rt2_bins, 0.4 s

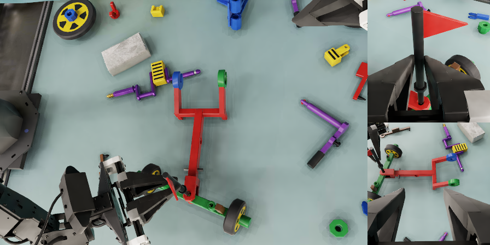R 4 -218 398, 2 79 -61, 100 -2 0, 38. L -136 -7 130, 45 -85 -27, -88 -48 2, 8. Camera -244 -205 707, 34 29 -89, 10 -96 -27

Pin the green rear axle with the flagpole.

0 128 128 128 128 128 128 111 128 129 123 128 128 128 255
